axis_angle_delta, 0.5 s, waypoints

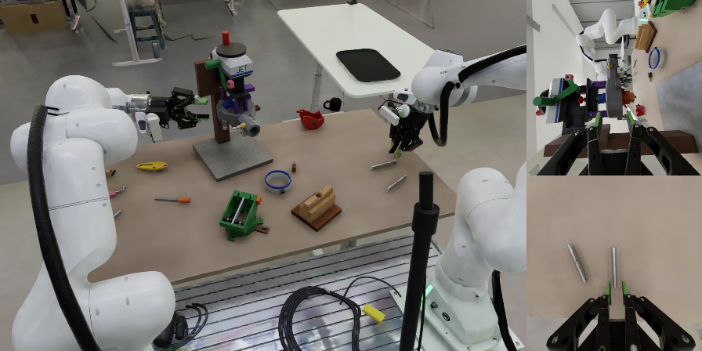R 442 -473 50, -3 28 -96, 100 9 0, 25. L 625 119 210, -32 -95 1, 1 -1 -100, 53. Camera -397 231 834, 72 -21 -66, -28 -96 0

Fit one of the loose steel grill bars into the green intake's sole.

right position: -0.3 -0.9 -0.6; rotation: -0.82 -0.57 -0.07 1.1; gripper: 2.6
left position: 0.0 0.0 0.0; gripper: 5.3
